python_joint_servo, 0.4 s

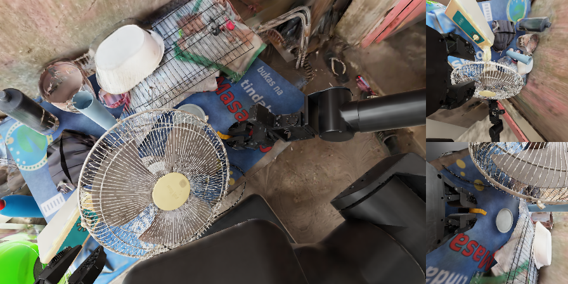R joints 2 -90 44 -127 -57 5 -3, 330 -237 28, 50 51 -70, 71 -71 -1, 16. L joints 51 47 66 -149 103 67 -8, 254 223 228, 44 -65 -61, -49 -75 44, 59. Camera 157 -37 793, 24 -17 -95, -57 -82 1
right.servo_j([0.031, -1.571, 0.775, -2.210, -1.003, 0.080, -0.061])
right.gripper.move(0.016)
left.servo_j([0.889, 0.824, 1.155, -2.595, 1.791, 1.172, -0.140])
left.gripper.move(0.059)

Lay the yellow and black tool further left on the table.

right.servo_j([-0.076, -1.432, 0.706, -2.109, -0.803, 0.205, 0.288])
right.gripper.move(0.000)
